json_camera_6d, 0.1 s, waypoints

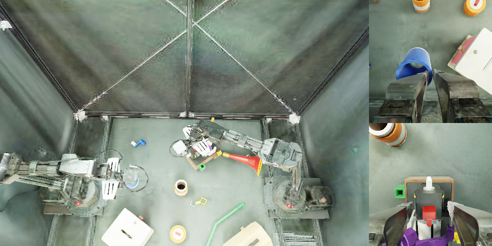R 43 124 1175, -13 51 85, -58 -73 35, 50. L -244 244 1004, 29 44 85, -1 89 -46, 4. Camera 1245, 1 -45 -89
{"right": {"position": [0.043, 0.124, 1.175], "rotation": [-0.802, 0.450, -0.392, -0.583, -0.731, 0.355], "gripper": 0.050}, "left": {"position": [-0.244, 0.244, 1.004], "rotation": [0.958, -0.119, -0.260, -0.013, 0.890, -0.456], "gripper": 0.004}}

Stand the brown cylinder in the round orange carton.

{"right": {"position": [0.043, 0.134, 1.185], "rotation": [-0.799, 0.455, -0.393, -0.589, -0.726, 0.355], "gripper": 0.051}, "left": {"position": [-0.243, 0.244, 1.003], "rotation": [0.959, -0.115, -0.259, -0.016, 0.889, -0.457], "gripper": 0.000}}
